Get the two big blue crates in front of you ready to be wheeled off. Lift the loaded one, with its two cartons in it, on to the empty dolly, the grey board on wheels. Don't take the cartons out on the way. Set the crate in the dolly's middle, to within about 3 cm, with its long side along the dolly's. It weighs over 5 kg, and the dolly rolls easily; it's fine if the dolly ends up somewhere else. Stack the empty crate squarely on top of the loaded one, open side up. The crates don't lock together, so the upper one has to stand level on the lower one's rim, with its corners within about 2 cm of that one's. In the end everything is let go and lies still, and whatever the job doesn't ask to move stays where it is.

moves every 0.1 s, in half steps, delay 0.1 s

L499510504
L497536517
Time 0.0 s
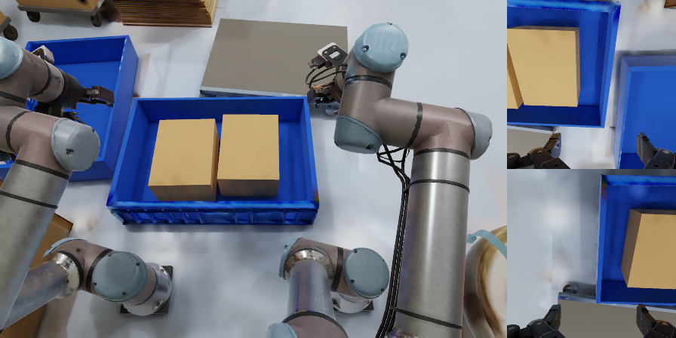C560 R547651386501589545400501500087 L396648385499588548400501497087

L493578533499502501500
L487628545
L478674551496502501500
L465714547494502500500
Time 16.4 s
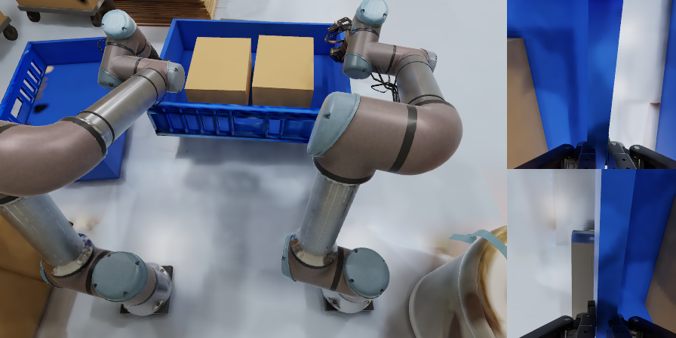C560 R576694472503590543400500508009 L414694462503591542400499507009

R522484544 L525486552
R520484542 L523486551
R520484542 L523486551
R520484542503502500491 L523486551
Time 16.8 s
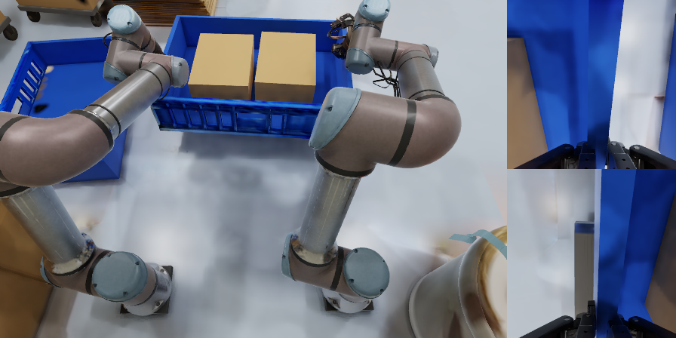C560 R578694476503590543400499508009 L416694468503590543400499508009

R520484545 L523486551501502499491
R520484545 L525486552
R520484545 L525486552
R522484544 L525486552504504499491
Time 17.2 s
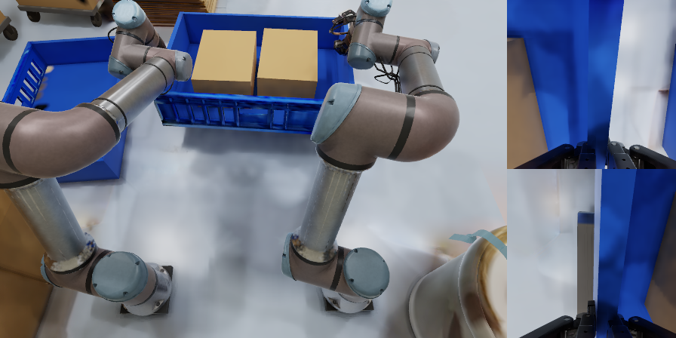C560 R581694481503591542400499509009 L418694473503591542400500508009

R522484544 L525486552
R522484544 L523484551
R520484542 L523484551
R520484542504502499491 L523484551
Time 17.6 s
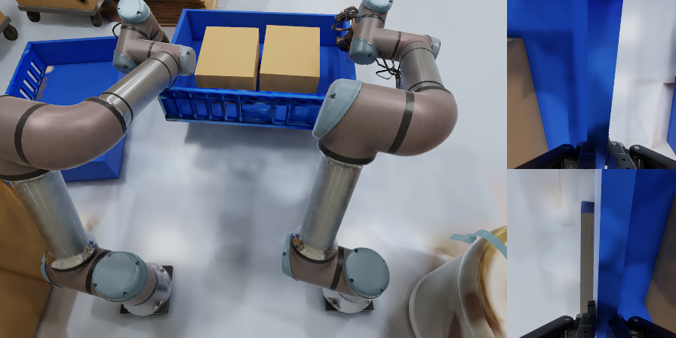C560 R583695486503591542400499510009 L421694479504590543400500509009

R522482544 L523484551
R522482544 L525484552
R522482544 L525484552
R522482544 L525484552
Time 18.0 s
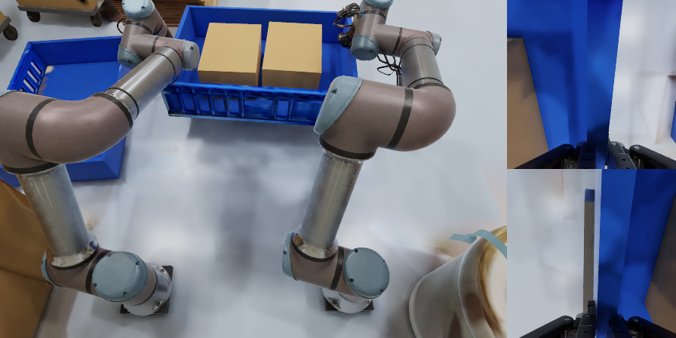C560 R585695490504590543401499510009 L423694484504590543400500510009

R522484544 L525484552501502499491
R520484542 L523484551
R520484542 L523484551
R520482542 L523486551
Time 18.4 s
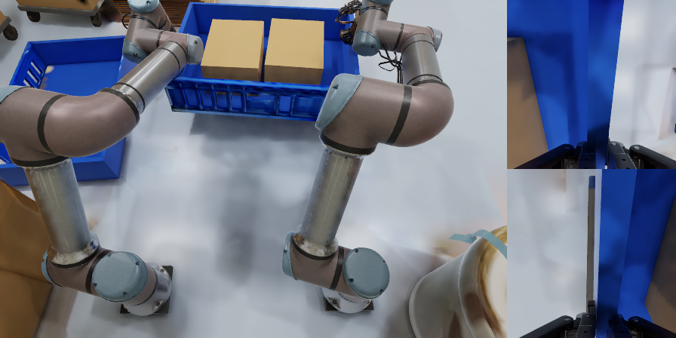C560 R588695495504590543401500511009 L425694490504591542401500510009

R522482544503502500491 L523486551
R522482544 L523486551
R522482544 L523486551504502499491
R522482544 L523484551
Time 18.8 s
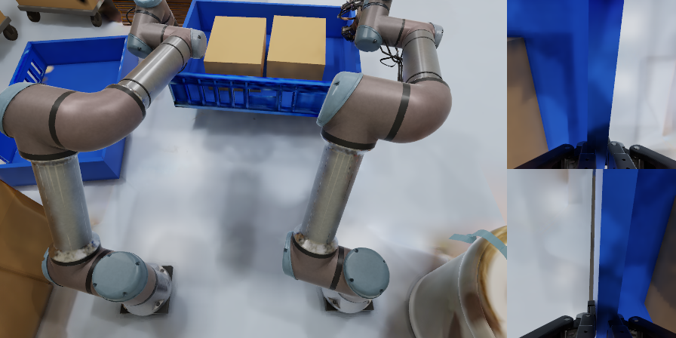C560 R590695500504590542401499511009 L427695495504591542401500511009

R522482544 L523484551
R522482544 L523484551
R520484542 L523484551503502500491
R520484542 L523486551
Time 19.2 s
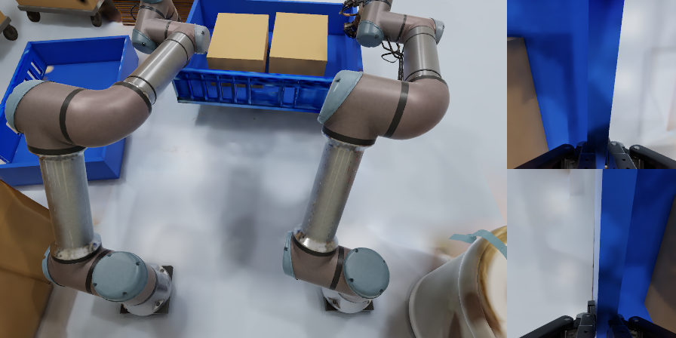C560 R592695504504590542401499512009 L430695501505590542401500511009

R520486542504502499491 L523486551
R520486542 L523486551
R522486544 L523488551503504500491
R522484541 L525488549
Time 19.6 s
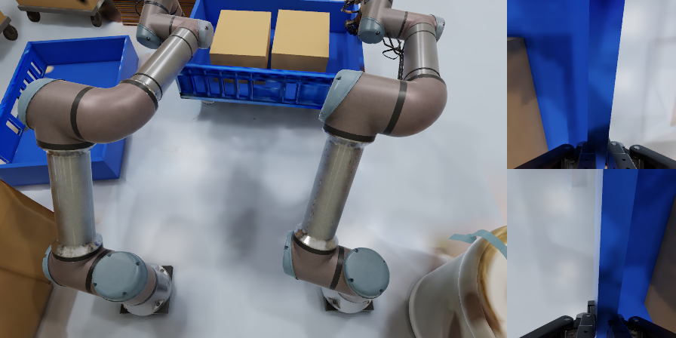C560 R595695509505590543401500512009 L432695506504591542401500511009

R522484541 L523488548
R520484536 L522486544
R517484534 L519486538
R516484529503502500491 L519486535
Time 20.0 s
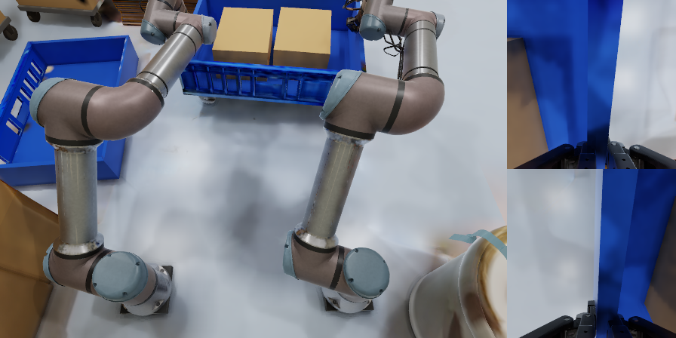C560 R597696513505590543401500512009 L434696512505591542401499513009

R515484528 L516486532
R513484527 L515486531
R513484524 L516486529
R512484522 L515486528
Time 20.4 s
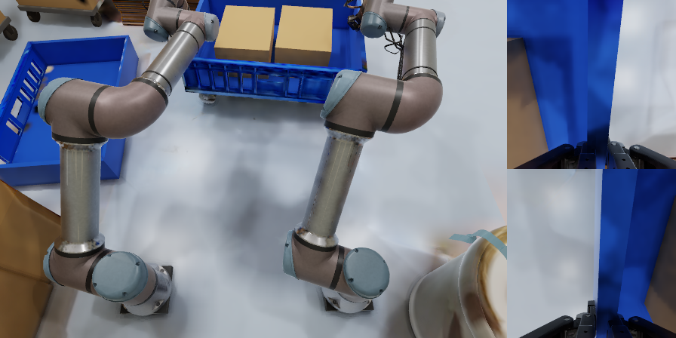C560 R598696516505590542401499513009 L436696515505591542401499513009

R512482522 L515484525
R512482520 L512484522
R510482518 L512484520
R509482517 L510484518
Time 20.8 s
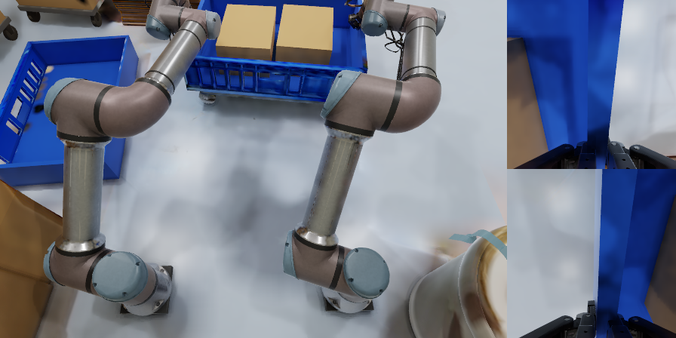C560 R599697518505590542401499513009 L437696517505591542401499513009

R507482515 L510484518
R507482513 L509484517
R507482513 L509484517
R506482511 L509484514
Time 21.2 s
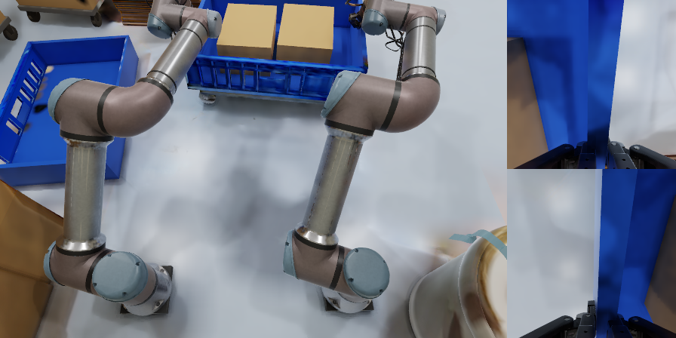C560 R600697520505590542401499513009 L437697519505591542401499513009

R506482511 L507484513
R506482511 L507482513
R506480511 L507482513
R506480511 L507482513
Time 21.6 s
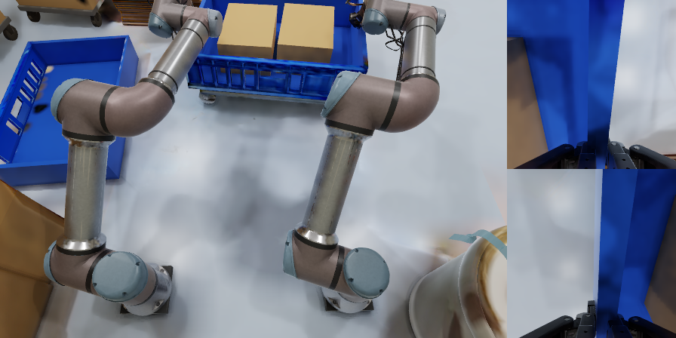C560 R600697520505590542401499513009 L438697520505591542401499513009

R504480510 L507482513504502499491
R504480510 L506482511
R504482510 L507484510
R504482510 L507484510
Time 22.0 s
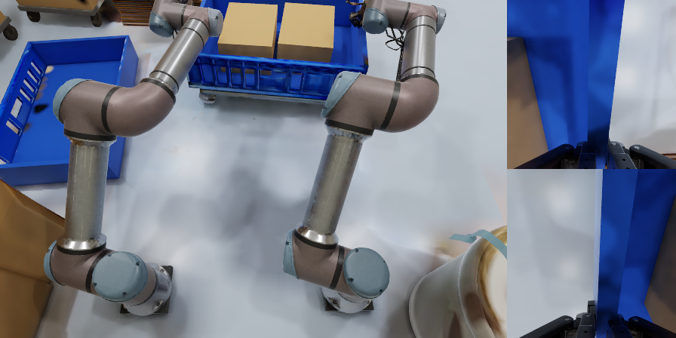C560 R601697521505590542401499513009 L438697521505591542401499513009

R504482510 L507484513
R504480510 L506482511
R504480507 L506482508
R504480507 L504482507
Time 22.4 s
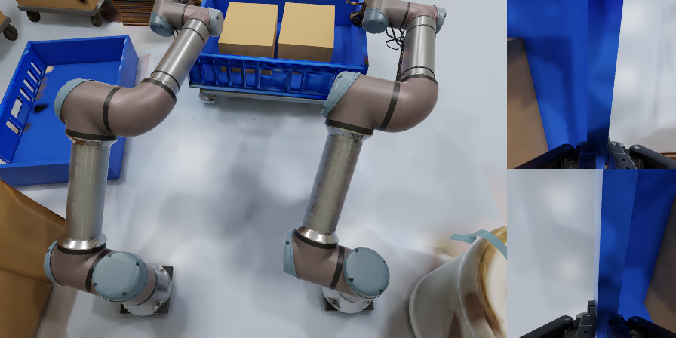C560 R601697522505590542401499513009 L439697522505591542401499514009

R503480506 L506482506
R503480506 L504482504
R503480503 L504482504
R503480503 L504482504
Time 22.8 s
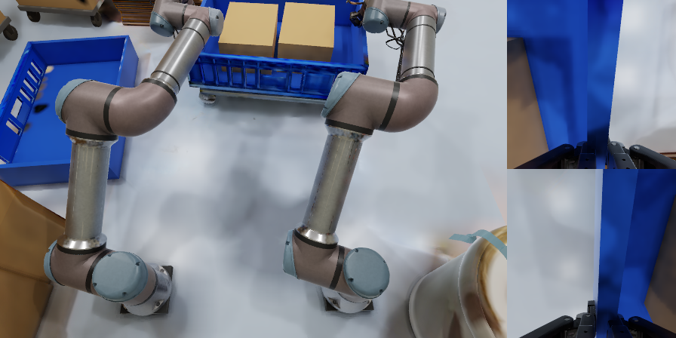C560 R601697522505590542401499513009 L439697522505591542401499514009

R503480503 L504482504
R503480503 L504482504
R503480503 L504482504
R503480503 L504482504
R503480503 L504482504
R503480503 L504482504
R503480503 L504482504
R503486503 L503488503
R503492503 L503494503
R501498501 L503500503
R503502503 L503504503
R503504503 L503506503
R501504501 L503506503
